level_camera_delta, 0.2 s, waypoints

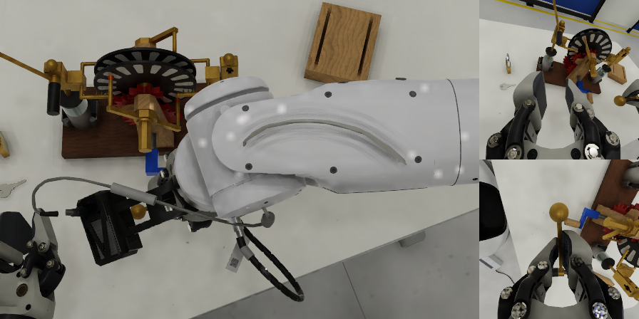R -74 745 198, -33 94 6, -35 -18 92, 5. L -229 722 169, -1 19 98, 94 -34 7, 26. Camera 925, 0 95 31, 100 0 0

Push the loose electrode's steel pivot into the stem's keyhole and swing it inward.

R489464508502504509495 L529497497502503487500
